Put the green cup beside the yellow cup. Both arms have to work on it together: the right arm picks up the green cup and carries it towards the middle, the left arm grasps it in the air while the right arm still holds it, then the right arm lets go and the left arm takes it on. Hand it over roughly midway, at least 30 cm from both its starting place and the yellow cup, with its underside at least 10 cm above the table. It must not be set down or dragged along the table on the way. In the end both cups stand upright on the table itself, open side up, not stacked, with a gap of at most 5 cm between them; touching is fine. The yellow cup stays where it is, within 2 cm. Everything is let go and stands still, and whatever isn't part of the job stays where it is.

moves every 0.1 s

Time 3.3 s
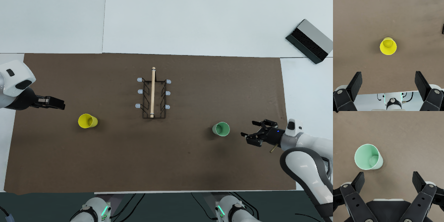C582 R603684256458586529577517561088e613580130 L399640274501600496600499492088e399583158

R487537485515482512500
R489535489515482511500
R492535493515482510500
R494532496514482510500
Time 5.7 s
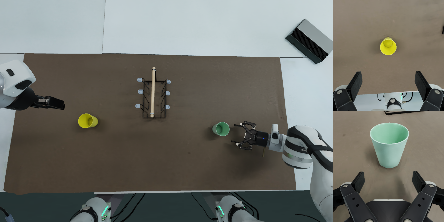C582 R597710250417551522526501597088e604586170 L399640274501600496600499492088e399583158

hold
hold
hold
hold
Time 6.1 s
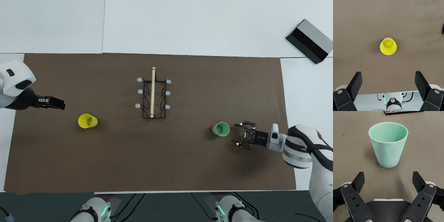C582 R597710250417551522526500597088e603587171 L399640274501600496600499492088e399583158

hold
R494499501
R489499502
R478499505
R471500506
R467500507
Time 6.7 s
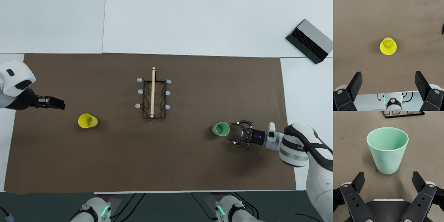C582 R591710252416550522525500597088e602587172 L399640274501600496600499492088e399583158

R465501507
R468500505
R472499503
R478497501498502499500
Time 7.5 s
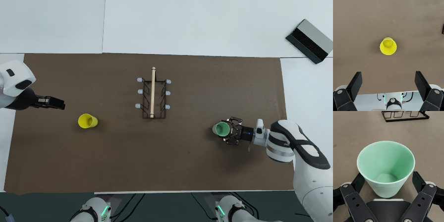C582 R579711256416550521523499597088e599587172 L399640274501600496600499492088e399583158

R495496497498503499500
R496496496498503499500
R496496496498503499500
R496495496498503499460
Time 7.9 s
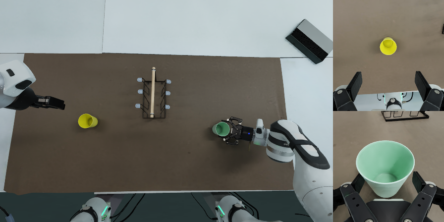C582 R579711256416550521523498597088e599587172 L399640274501600496600499492088e399583158

R495495496498503500460
R495493496498502500460
R497493496499501501460
R499494497500501501460
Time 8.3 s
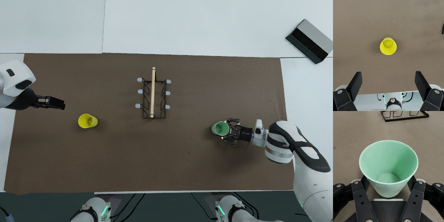C582 R577711255417551521525500597068e600586170 L399640274501600496600499492088e399583158

R501497498500501500460
R502494498500500500460
R502489499
R499477498 L503500499
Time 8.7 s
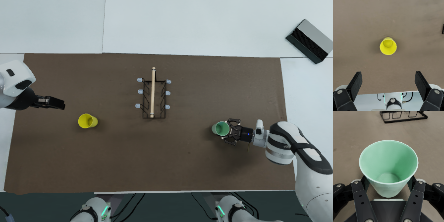C582 R577710255417550522526500597068e600586169 L399640274501600496600499492088e399583158

R497467496 L506500497
R491459493 L514501493
R486454490 L523501489
R479455487500497500490 L532502483500499499500
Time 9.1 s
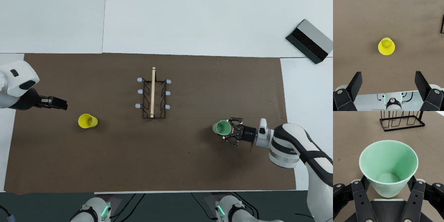C582 R575699256417551523527501596068e607582158 L402640274501600496600499491088e400583158

R473458484500495500490 L538503478
R468465482500494500490 L540503473
R465471482500494499490 L541502471502498498500
R463478482500495498490 L540503470502498498495
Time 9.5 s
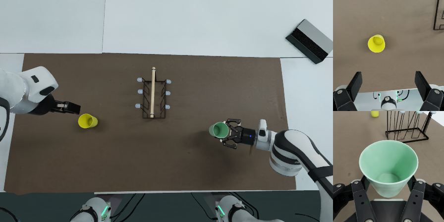C582 R566688253415549521524501597068e613580147 L412641270500600494600499490088e401582156

R461482482500495498490 L540504471503498497495
R460485482500494498490 L540505472503497497491
R460487483500494498490 L540507473503497497500
R460489484500495498490 L540507473502497497493
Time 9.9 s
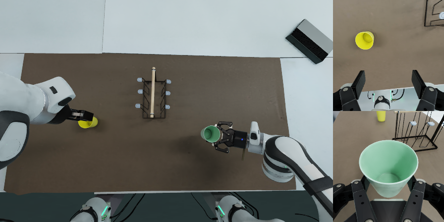C582 R552682248415550517519500598068e616580141 L425642263501600495599498490079e403581149

R459490485500495499490 L540508473502497498500
R458491486500496499490 L539508474502497498493
R456492488500496500490 L539508474502497497495
R456493489500496500490 L539508474503498497492
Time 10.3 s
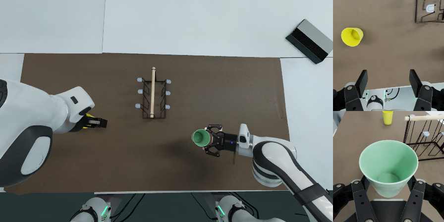C582 R539679244415551513515500599068e615580139 L437644257502600495599498490072e404580146

R455494489499496500490 L538509474503498497495
R455495491499497500490 L538509474503497497492
R454494493500497500490 L538509473502497497500
R453495495500497500490 L537510474502497497492
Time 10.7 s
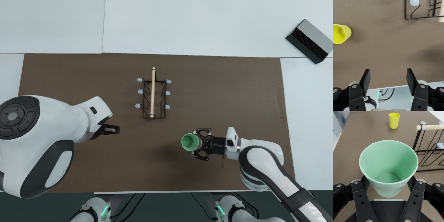C582 R526677239414551510511500599068e614580140 L448647252503600496599497490064e405580143

R452496496500496500490 L537510474502497497500
R452498498500496499490 L537511475502497498493
R451502500500496499490 L537511475502497498500
R450505502499496499490 L535511476502497497493
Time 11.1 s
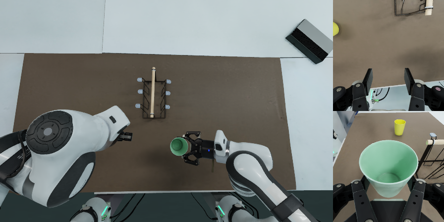C582 R514674235413549507508499600068e611580140 L460650247503600496599496490057e406580141

R448508504499496498490 L533510476502497497495
R451510505499496498490 L528509478502497497492
R454510507499496498490 L524508480502497497495
R459510507499496498490 L520506482503497497492
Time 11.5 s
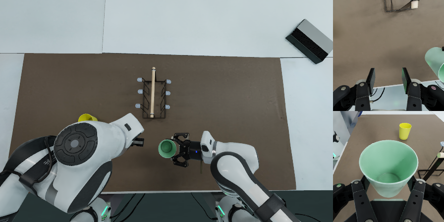C582 R502673233413550504504500600068e606579144 L469653242505600497599495490049e407580140

R464510508499496498490 L517506484503497497500
R469509508499497499490 L514505485502497497495
R472509508 L513504486502497497500
R475509507 L511503487502497497500
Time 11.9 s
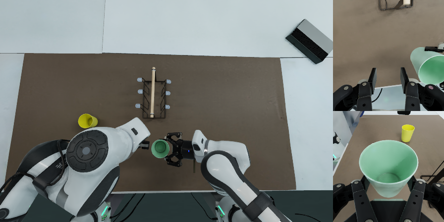C582 R495674233413550502502500600068e602580146 L473655240505600497599494489044e407580139

R476509507 L511502488502497497500
R481509507 L507501489502497498500
R481509507 L507501489502497498500
R481509507 L507501489502497497500
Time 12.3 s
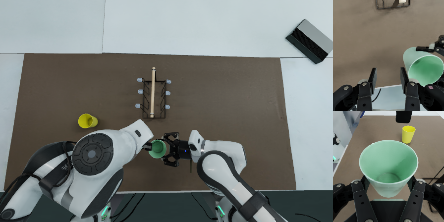C582 R492673233413550502502500600068e600580147 L475656239506600498599494489044e407580139

R482509507 L507501489502497497500
R481510506 L507502489502497497500
R480510506 L507502489502497498500
R481510506 L507502489502497498500
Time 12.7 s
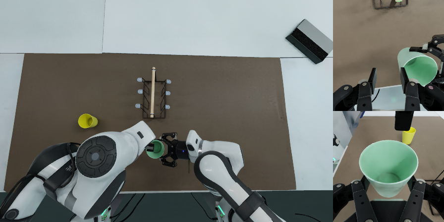C582 R490673233413550502502500600068e599580148 L477656238507600498599493489044e407580139

R483510507 L505501490501497498500
R486510507 L503500491501497498500
R488510507 L501499492501497498500
R488510507 L501499492501497498500
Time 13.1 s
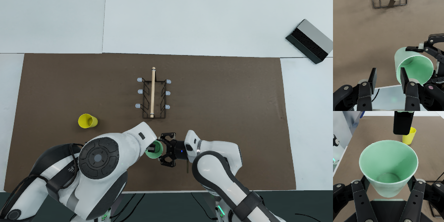C582 R489674233413550502502500600068e598580148 L478657237507600498599493490044e407580139

R488509507 L501499492501497498500
R490509506 L501499493502497498500
R492508504 L500499495
R496506502 L499499496
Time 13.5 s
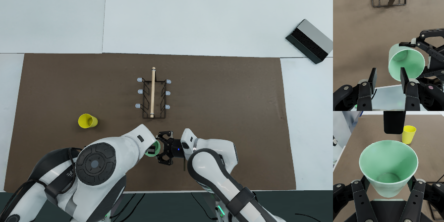C582 R486676235414551501502501600068e595581150 L478657236508600499599492492044e407580136

hold
R501498499
R502495498 L501501502
R502495498 L502501503
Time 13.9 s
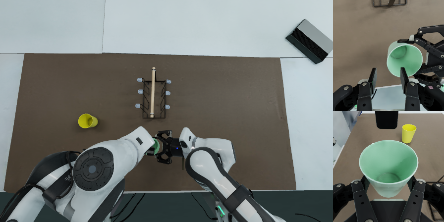C582 R485677235414552501502501600068e593581151 L478656235509600500599492492044e406580135

R503496497 L502501502
R503496498 L502501502
R503497498 L502501502
R504497498 L502501502
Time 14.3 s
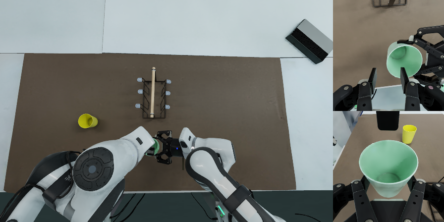C582 R485677235414551501501501600068e593581151 L478656235509600500599491493044e406580135

R504497499 L502501502
R504498498 L502501502
R503499498 L502501502
R503501497 L501500502
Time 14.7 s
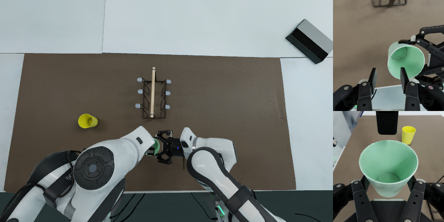C582 R486675235414550501501501600068e594581151 L478657235509600500599491493044e407580135

R502502497 L501499502
R501502498 L501498502
L501498501
L501498501
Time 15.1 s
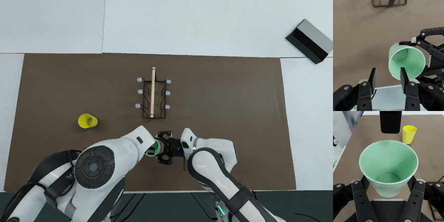C582 R486676235414551501501501600068e594581150 L478657235509600500599491493044e407580135

L501498501
hold
hold
hold
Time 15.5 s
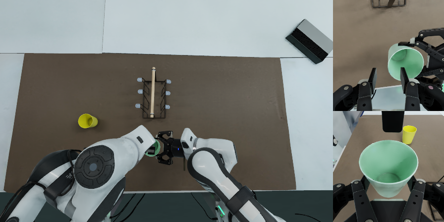C582 R486676235414551501501501600068e594581150 L478657236509600500599491492044e407580136

hold
L499505499
L499509499
L500517499
L500525499
L500529500
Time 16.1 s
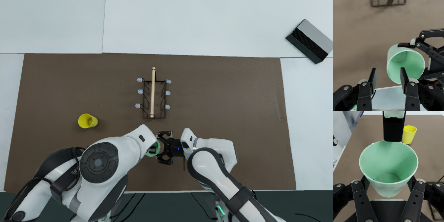C582 R486676235414551501501501600068e594581150 L479660236509600499599491492044e407580137

L499531499
L498528498
L497523497
L497517497
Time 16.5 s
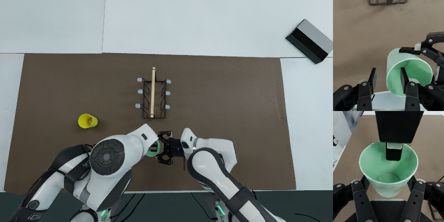C582 R486676235414551501501501600068e594581150 L480667236509600498599491492044e408580139

L496512497
L496509497502500500460
L496507497502500500460
L496506497501500500460
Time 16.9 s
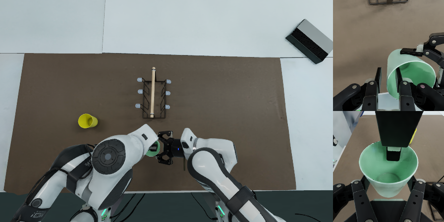C582 R486676235414551501501501600068e594581150 L480669236509600498599491492027e408580140

L496505497501500500473
L497505497501500500490
L495505498502500501493
L495505498502500501493
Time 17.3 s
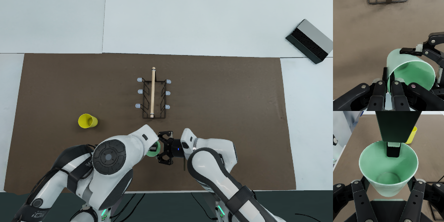C582 R486676234414551501501501600068e594581151 L480669236509600498599491492007e408580140

R499498501 L495504498501500501493
R499497501500500500520 L495503499
R500497501500500500520 L495503499
R500497501500500500520 L495503499
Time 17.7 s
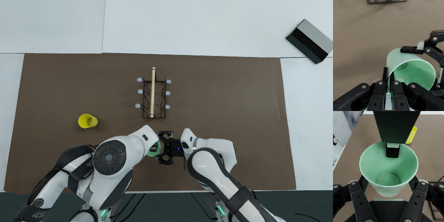C582 R486676235414551501501500600080e594581151 L480670236509600498599491492006e408580139

R500498501500500500514 L495502499
R506498499 L491499501
R512496498 L488496502
R522491498 L476495505
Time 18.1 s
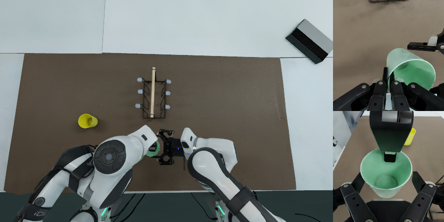C582 R486674236414550501501499600088e595581150 L479672236509600498599491493006e408580139

R532487497 L465496507
R537486496 L455497509502499500494
R538486493 L451499510502498500494
R535488492 L451501510502493500494
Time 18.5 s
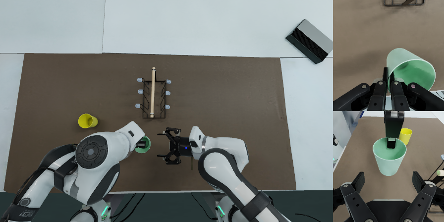C582 R494669237413550502501498600088e600580147 L467672239508600499600492497006e406580137

R531491491 L452502509501489500494
R527494491 L454504510501486500494
R524497491 L456505510501483500494
R521498492 L458507511501481500494
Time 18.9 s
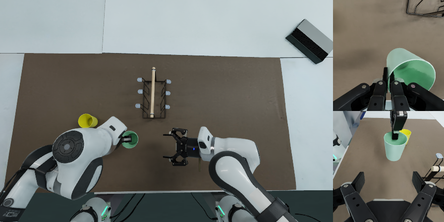C582 R499666236413550502501498600088e605579144 L455675242508600500599492509006e405580135

R520499493 L459508511501480500494
R519500493 L459510512501479500494
R518500494 L459511512501479500494
R518500494 L459512513501479501494
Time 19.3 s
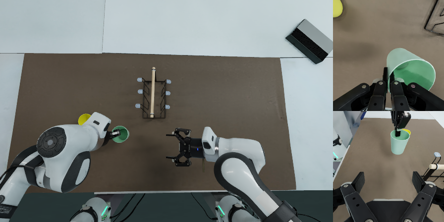C582 R502664236413550502501498600088e608579142 L441680247509600502594491532006e404580135

R518500494 L460514513501480501494
R518499494 L462516514500480501494
R518499493 L462518515500480501494
R516501493 L466519515500480502494
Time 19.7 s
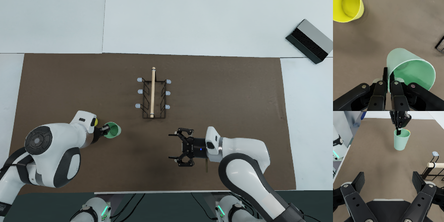C582 R505662236413550502501498600088e609579140 L430685250509599505585490551006e404580136

R513503493 L470520515500480502494
R511504493 L475519513499480502494
R510505494 L478518512499480502494
R509505494 L481515511499483502494
